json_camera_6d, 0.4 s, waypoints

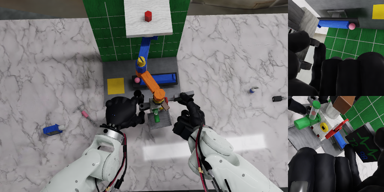R 113 13 928, -37 -90 24, -2 -25 -97, 41, tips -24 -127 201, -10 -176 195, -30 -137 94, -13 -136 82, 2 -128 80. L -5 39 996, 74 4 67, -18 -95 25, 16, tips -27 154 183, -18 167 177, -29 139 86, -18 136 76, 1 130 70. Camera 1124, 0 -29 -96
{"right": {"position": [0.113, 0.013, 0.928], "rotation": [-0.928, 0.365, -0.071, -0.024, -0.250, -0.968], "gripper": 0.041, "thumb": [-0.024, -0.127, 0.201], "index": [-0.010, -0.176, 0.195], "middle": [-0.030, -0.137, 0.094], "ring": [-0.013, -0.136, 0.082], "little": [0.002, -0.128, 0.080]}, "left": {"position": [-0.005, 0.039, 0.996], "rotation": [-0.645, 0.304, 0.701, -0.178, -0.952, 0.249], "gripper": 0.016, "thumb": [-0.027, 0.154, 0.183], "index": [-0.018, 0.167, 0.177], "middle": [-0.029, 0.139, 0.086], "ring": [-0.018, 0.136, 0.076], "little": [0.001, 0.130, 0.070]}}

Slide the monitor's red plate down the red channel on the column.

{"right": {"position": [0.111, 0.014, 0.935], "rotation": [-0.928, 0.367, -0.071, -0.026, -0.254, -0.967], "gripper": 0.000, "thumb": [-0.024, -0.127, 0.201], "index": [-0.010, -0.176, 0.195], "middle": [-0.030, -0.137, 0.094], "ring": [-0.013, -0.136, 0.082], "little": [0.002, -0.128, 0.080]}, "left": {"position": [-0.005, 0.039, 0.996], "rotation": [-0.645, 0.304, 0.701, -0.178, -0.952, 0.249], "gripper": 0.000, "thumb": [-0.027, 0.154, 0.183], "index": [-0.018, 0.167, 0.177], "middle": [-0.029, 0.139, 0.085], "ring": [-0.018, 0.136, 0.076], "little": [0.001, 0.130, 0.070]}}
